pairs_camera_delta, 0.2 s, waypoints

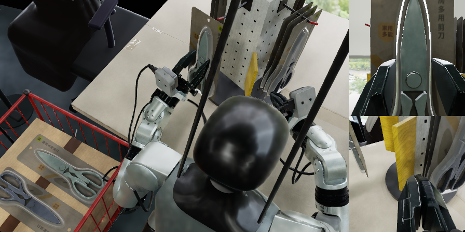R 237 -48 847, -42 -67 61, 91 -35 24, 0. L 60 -135 828, 61 -78 -14, 68 61 -40, 38. Camera 870, 0 -52 -86

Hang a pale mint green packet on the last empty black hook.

R: position x=+0 y=+0 z=+0 rotation rx=+0.0 ry=+0.0 rz=+0.0 | L: position x=+11 y=+12 z=-6 rotation rx=+0.8 ry=+2.6 rz=+5.2 grip=-38
